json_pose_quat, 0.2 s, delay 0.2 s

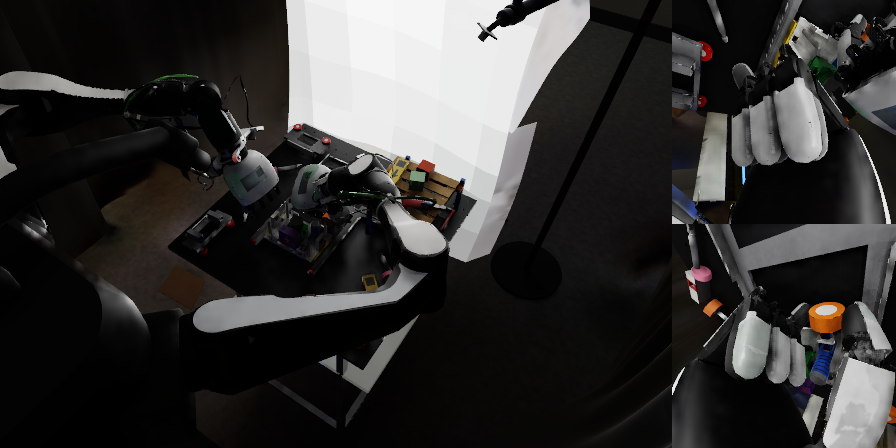R 460 -25 29, -13 -14 -98, -2 -99 14, 33, tips 36 100 70, 38 42 76, 23 74 6, 39 72 -7, 54 70 -19. L 372 164 92, -31 55 -78, -4 -82 -57, 80, tips 31 -126 77, 34 -22 81, 19 -74 13, 34 -73 -1, 49 -73 -14. Camera -164 -429 899, 55 34 -77, 53 -85 0
{"right": {"position": [0.460, -0.025, 0.029], "rotation": [0.070, 0.995, -0.014, -0.064], "gripper": 0.033, "thumb": [0.036, 0.100, 0.070], "index": [0.038, 0.042, 0.076], "middle": [0.023, 0.074, 0.006], "ring": [0.039, 0.072, -0.007], "little": [0.054, 0.070, -0.019]}, "left": {"position": [0.372, 0.164, 0.092], "rotation": [0.295, -0.942, -0.029, 0.156], "gripper": 0.080, "thumb": [0.031, -0.126, 0.077], "index": [0.034, -0.022, 0.081], "middle": [0.019, -0.074, 0.013], "ring": [0.034, -0.073, -0.001], "little": [0.049, -0.073, -0.014]}}

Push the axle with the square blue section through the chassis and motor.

{"right": {"position": [0.459, -0.026, 0.028], "rotation": [0.069, 0.995, -0.013, -0.070], "gripper": 0.044}, "left": {"gripper": 0.085, "thumb": [0.031, -0.125, 0.077], "little": [0.048, -0.073, -0.014]}}
